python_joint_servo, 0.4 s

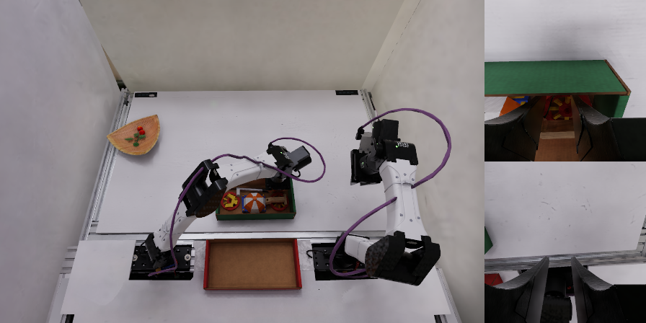R joints -12 67 66 -70 -3 -6, 207 -342 157, 34 -3 -94, -7 -100 0, 29. L joints -61 131 111 -60 -16 -60, 247 -94 20, 32 -1 -95, 2 -100 1, 33. Camera -181 18 937, 51 1 -86, 0 -100 -1
right.servo_j([-0.201, 1.169, 1.159, -1.222, -0.047, -0.110])
right.gripper.move(0.029)
left.servo_j([-1.065, 2.291, 1.934, -1.039, -0.278, -1.051])
left.gripper.move(0.033)

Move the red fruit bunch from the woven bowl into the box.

right.gripper.move(0.030)
left.servo_j([-1.080, 2.228, 2.101, -1.201, -0.301, -1.075])
left.gripper.move(0.032)
